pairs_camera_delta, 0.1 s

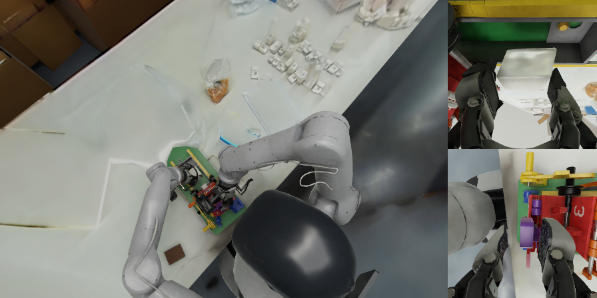R -16 224 950, -21 76 62, -62 -59 51, 35. L -137 113 1093, 35 3 94, -63 -73 26, 53. Camera 1186, 0 -30 -95

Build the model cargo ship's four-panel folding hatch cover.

R: position x=+0 y=+0 z=+0 rotation rx=+0.1 ry=+0.0 rz=+0.0 grip=+1 | L: position x=+0 y=+3 z=+11 rotation rx=-0.3 ry=-0.1 rz=+0.0 grip=-41
